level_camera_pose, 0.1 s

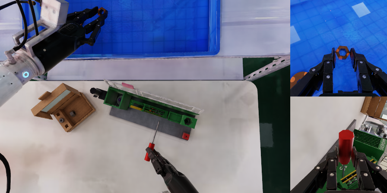R -66 801 -131, -62 46 63, -48 -86 16, 22. L -183 509 290, 44 52 73, 86 0 -52, 26. Camera 870, -11 99 11, 99 11 0
R483700217438546563452414516022 L454627322544552573586500448026

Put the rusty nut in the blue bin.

R483699218437545563452413515000 L454627322544552573586500448000
